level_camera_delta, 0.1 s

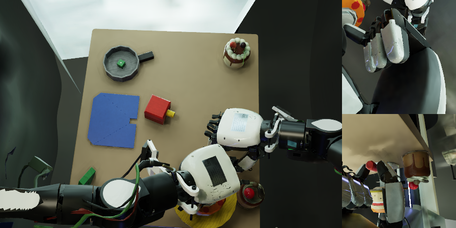R 141 850 160, -46 51 -73, 85 1 -52, 14, tips 44 93 64, 45 53 70, 22 75 5, 35 74 -9, 46 75 -28. L 90 745 77, 33 77 -54, 88 -4 47, 0, tips 40 -86 67, 38 -59 69, 22 -73 14, 36 -74 -2, 50 -73 -16. Camera 870, 3 95 31, 100 -3 0

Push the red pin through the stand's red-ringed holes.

R495500492499501500486t500500500i500500500 L496509498498499503500t500500500i500500500
